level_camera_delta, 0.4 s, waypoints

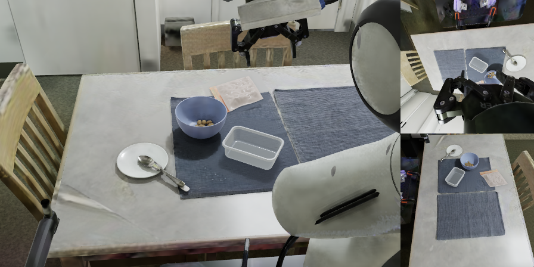R 146 462 795, 18 98 11, -98 19 -4, 88. Camera 837, 0 64 77, 100 0 0

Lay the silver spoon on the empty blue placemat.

R461524534497486500500
